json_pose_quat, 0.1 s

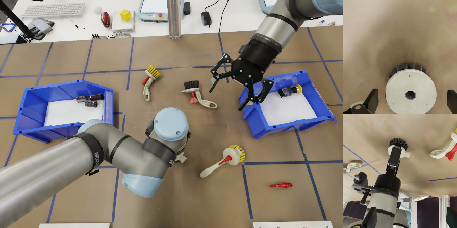R 446 -136 271, -55 53 -64, -56 -81 -19, 90. L 359 8 38, 0 0 -100, 71 -71 0, 90. Camera 227 -10 687, 41 4 -91, -2 -100 -6
{"right": {"position": [0.446, -0.136, 0.271], "rotation": [0.204, -0.877, 0.231, 0.370], "gripper": 0.090}, "left": {"position": [0.359, 0.008, 0.038], "rotation": [0.000, -0.924, -0.383, 0.000], "gripper": 0.090}}

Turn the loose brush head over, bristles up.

{"right": {"position": [0.451, -0.138, 0.272], "rotation": [0.315, -0.750, 0.199, 0.547]}, "left": {"position": [0.358, 0.009, 0.031], "rotation": [0.001, -0.923, -0.385, 0.000], "gripper": 0.050}}
